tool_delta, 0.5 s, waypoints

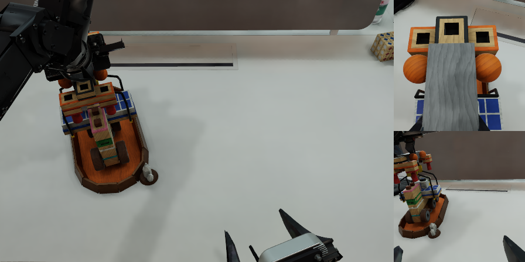R 80 498 204, -36 0 93, 93 -1 36, 87. L -227 446 509, -21 72 66, 95 0 31, 40. Camera 698, -1 79 61, 100 2 0

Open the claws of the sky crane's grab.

R500500500500500500501 L495499505500500499487
